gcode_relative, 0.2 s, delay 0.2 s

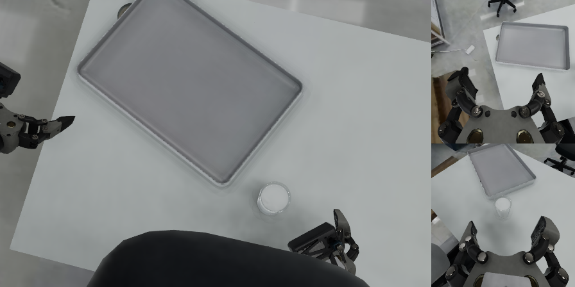R 266 -112 134, 65 57 -50, 66 -75 1, 121. L 360 348 210, 78 -21 -58, -27 -96 -2, 121. Camera 181 11 1033, 21 5 -98, 25 -97 0

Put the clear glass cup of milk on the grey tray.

T1 G91 G1 X-0.3 Y0.8 Z-0.1
